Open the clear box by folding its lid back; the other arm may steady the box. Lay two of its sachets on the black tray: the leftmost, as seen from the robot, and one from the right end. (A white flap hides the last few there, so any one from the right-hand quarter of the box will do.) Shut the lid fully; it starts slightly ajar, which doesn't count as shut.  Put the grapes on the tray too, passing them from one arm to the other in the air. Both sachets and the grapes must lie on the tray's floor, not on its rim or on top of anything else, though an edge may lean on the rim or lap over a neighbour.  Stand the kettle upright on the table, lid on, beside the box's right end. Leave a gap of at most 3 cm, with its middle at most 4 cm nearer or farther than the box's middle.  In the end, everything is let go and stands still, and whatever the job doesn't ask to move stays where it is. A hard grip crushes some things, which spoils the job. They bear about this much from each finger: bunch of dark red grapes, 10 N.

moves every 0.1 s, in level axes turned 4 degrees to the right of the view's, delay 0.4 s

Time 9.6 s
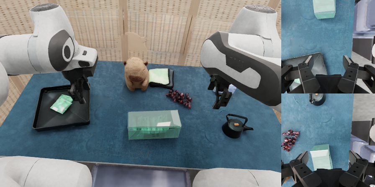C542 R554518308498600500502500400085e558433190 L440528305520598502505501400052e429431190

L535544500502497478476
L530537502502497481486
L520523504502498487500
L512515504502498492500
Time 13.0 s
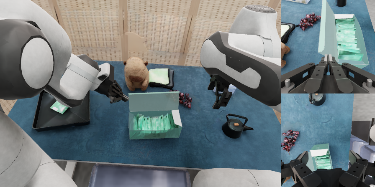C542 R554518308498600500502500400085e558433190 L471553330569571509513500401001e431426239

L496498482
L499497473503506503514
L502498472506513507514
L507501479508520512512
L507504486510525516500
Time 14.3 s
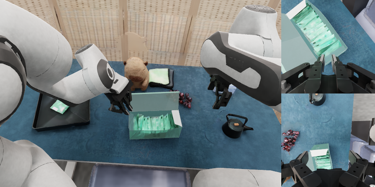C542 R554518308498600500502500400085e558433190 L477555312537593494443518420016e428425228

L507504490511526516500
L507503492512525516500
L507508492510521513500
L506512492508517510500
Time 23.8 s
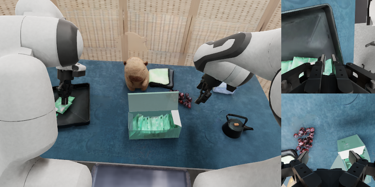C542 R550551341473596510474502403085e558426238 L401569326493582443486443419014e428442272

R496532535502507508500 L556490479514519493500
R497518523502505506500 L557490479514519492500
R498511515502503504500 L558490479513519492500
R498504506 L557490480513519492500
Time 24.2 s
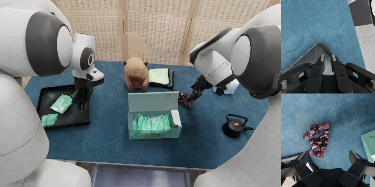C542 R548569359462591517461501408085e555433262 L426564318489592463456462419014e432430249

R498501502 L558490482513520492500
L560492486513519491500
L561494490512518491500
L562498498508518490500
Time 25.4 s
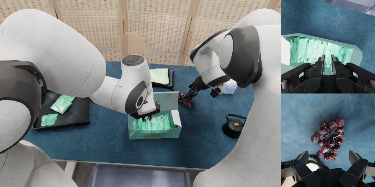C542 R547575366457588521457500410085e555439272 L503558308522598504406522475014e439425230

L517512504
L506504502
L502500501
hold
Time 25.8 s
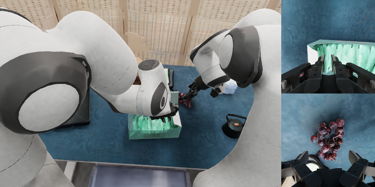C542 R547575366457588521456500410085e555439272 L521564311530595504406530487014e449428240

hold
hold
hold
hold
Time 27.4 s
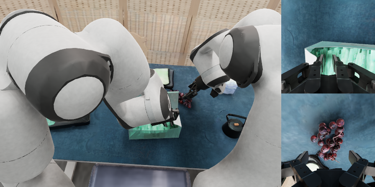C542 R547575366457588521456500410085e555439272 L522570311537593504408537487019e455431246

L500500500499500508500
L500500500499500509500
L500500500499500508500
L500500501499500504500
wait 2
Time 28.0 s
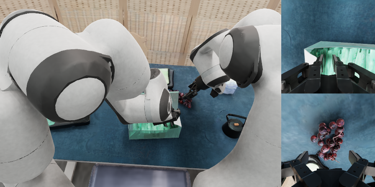C542 R547575366457588521456500410085e555439272 L523571311529596504405530487019e455431246

hold
hold
hold
L499502500500500502500
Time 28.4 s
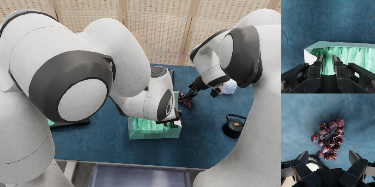C542 R547575366457588521456500410085e555439272 L523571311526597503404526487019e455432246

L499503499500500503500
L500502500
hold
hold
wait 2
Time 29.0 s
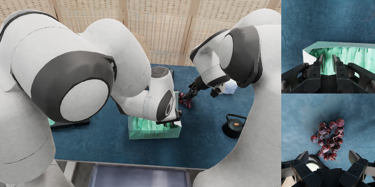C542 R547575366457588521456500410085e555439272 L523571311524597503404524487019e456432246

L499501498
L500500497
L499500496500500502500
L499500495500500503500
L498500495499500503500
L498500495499500503500
L498500495499500503500
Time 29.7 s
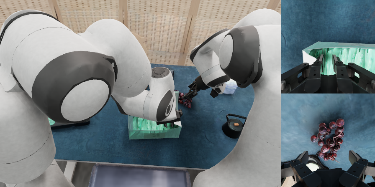C542 R547575366457588521456500410085e555439272 L523571310523597503404523487019e456432246

L499500495500500503500
L499500496
L499500497
L499499498
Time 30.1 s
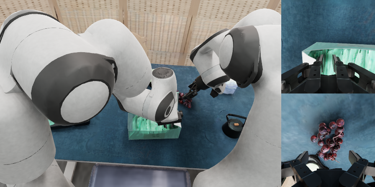C542 R547575366457588521456500410085e555439272 L522572309519598502403519487019e456432245

L499499498
hold
hold
hold
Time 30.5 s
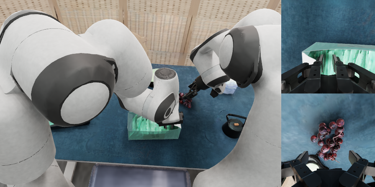C542 R547575366457588521456500410085e555439272 L522572308517598502402517487019e456432245

hold
L500499500499498502500
L500499500499495504500
L500499501499494505500
L500499501499494505500
L499500501499494505500
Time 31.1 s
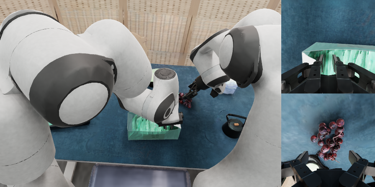C542 R547575366457588521456500410085e555439272 L522572308516599502402517486019e456431245

L499500501499494505500
L500501501500495505500
L500500502499496505500
L500501502500497503500
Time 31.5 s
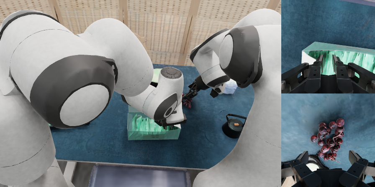C542 R547575366457588521456500410085e555439272 L521571307509600501403509476019e457431244

L500501502
hold
hold
hold
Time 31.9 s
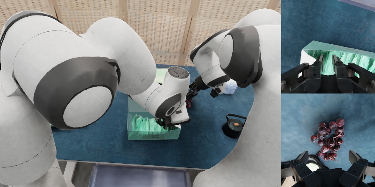C542 R547575366457588521456500410085e555439272 L521571307503600500405503470019e458432244

hold
L500501501503499501500
L500501501507498502500
L500502499509498503500
L500501498509498503500
L498500499508498503500
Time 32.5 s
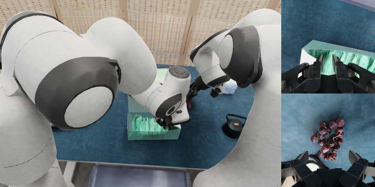C542 R547575366457588521456500410085e555439272 L521571308503600502405503470019e458432244

L498500500508498503500
L499500500505498502500
hold
hold
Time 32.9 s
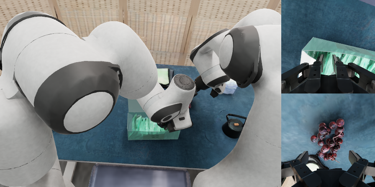C542 R547575366457588521456500410085e555439272 L522572307498599515406503467019e459432243

hold
hold
hold
L499499501498502502500
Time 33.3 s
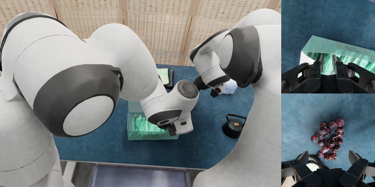C542 R547575366457588521456500410085e555439272 L521572307496598519406503466019e459432242

L499499502496505503500
L500499502495506504500
L500500502495505505500
L500500501496505505500
L500500501496506505500
L499500501495505505500
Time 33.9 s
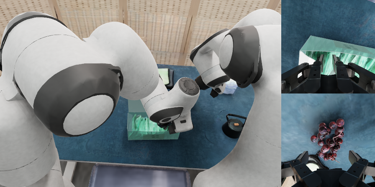C542 R547575366457588521456500410085e555439272 L521571308494599515404498472019e459432242

L499500502495504506500
L500500503495504507500
L500500503496504507500
L500499503496504507500
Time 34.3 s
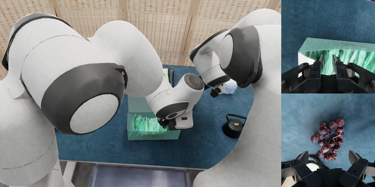C542 R547575366457588521456500410085e555439272 L520571308487599510403489480019e461433244

L499499503496504507500
L499500503496503506500
L500500503496503505500
L501500502498502503500
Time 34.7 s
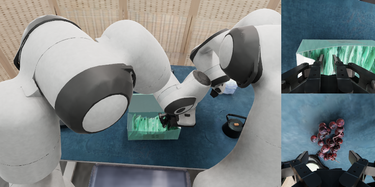C542 R547575366457588521456500410085e555439272 L520571309477597505403478487019e464435246

hold
hold
hold
hold
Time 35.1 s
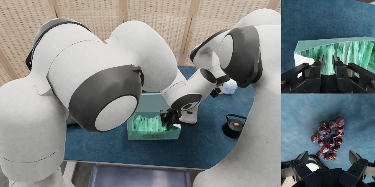C542 R547575366457588521456500410085e555439272 L519571310470596501405471492019e467437247

L500499500
L500498500
hold
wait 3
L500499499500500500481
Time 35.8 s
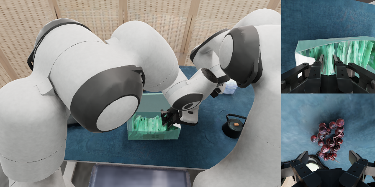C542 R547575366457588521456500410085e555439272 L519570310470595501405470492019e467437248

L500500499500500500481
L500500500500500500485
L500500500500500500493
L500500500500500500495
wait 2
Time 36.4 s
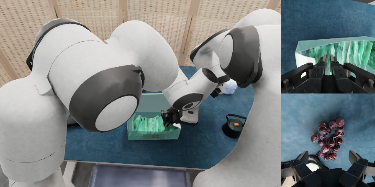C542 R547575366457588521456500410085e555439272 L519570310470595501405470492005e467437247

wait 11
L502496500
L503492501
L504489500
L503490500
L502495499
L501498499
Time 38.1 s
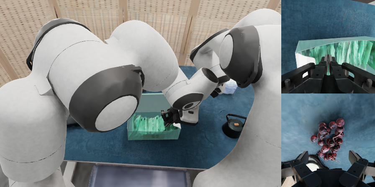C542 R547575366457588521456500410085e555439272 L520569310470595501405470492001e466436247

hold
hold
hold
hold
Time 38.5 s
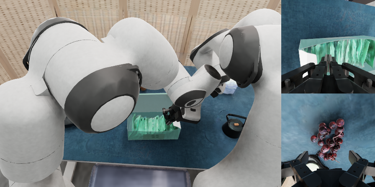C542 R547575366457588521456500410085e555439272 L521567310470595501405470492001e466436247

hold
L500496500500493496499
L499494500500486492499
L498493501502477489529
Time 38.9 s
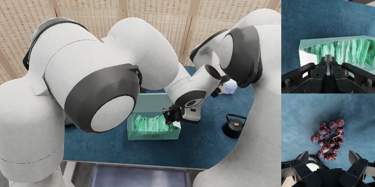C542 R547575366457588521456500410085e555439272 L521566310470595501405470492001e465435246

L499496499503471490529
L503499498505469493526
L504500499505468496516
L503500500505467497507
L503500500505467496500
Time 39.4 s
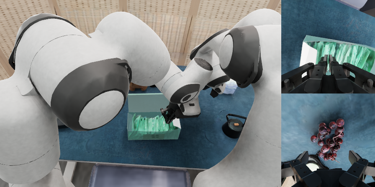C542 R547575366457588521456500410085e555439272 L520564310484599496410483460014e461433245

L503501500505467496500
L503501499505468497500
L504501500505468497500
L504500500506467497500
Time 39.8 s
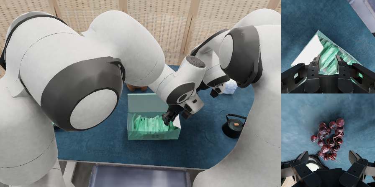C542 R547575366457588521456500410085e555439272 L522563310491600497440492420030e459432244

L503501500505468497500
L502501500505470497500
L502501501504479498500
L501500500503488499500
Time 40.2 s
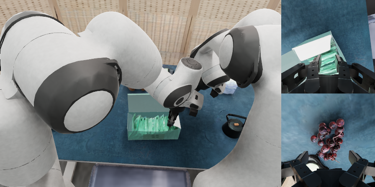C542 R547575366457588521456500410085e555439272 L524564310496600501487500401030e458431243

L500500501501494499500
hold
hold
hold
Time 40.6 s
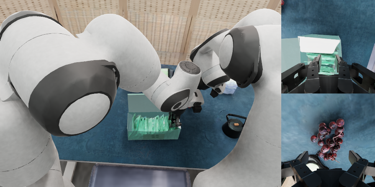C542 R547575366457588521456500410085e555439272 L524564310498600505520505402030e458431242

hold
L500502501500502498500
L500504502500504495500
L499507502500503496500
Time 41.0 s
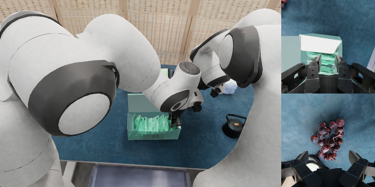C542 R547575366457588521456500410085e555439272 L524564310499600506521506402030e457431242

L499508501500501498500
L502507500
L502508501
L501507501
L501507501
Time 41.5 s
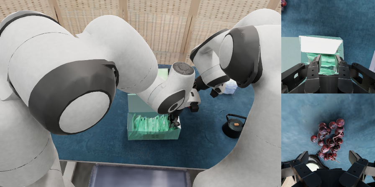C542 R547575366457588521456500410085e555439272 L524566310504600506518505402030e458431242

L501504501
L501502502
L501500501
hold
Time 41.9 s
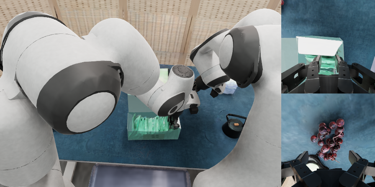C542 R547575366457588521456500410085e555439272 L524569310504600506518505402030e459432243

hold
hold
hold
L500502500
